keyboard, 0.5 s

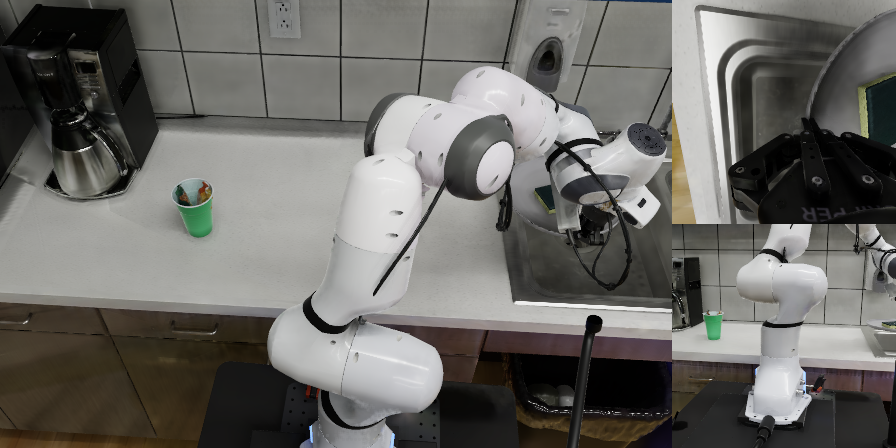R 506 1029 922, -1 97 25, -1 -25 97, 4. Camera 1121, 0 73 68, 100 0 0

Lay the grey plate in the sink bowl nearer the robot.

> d40 f31 w10 e8 x4
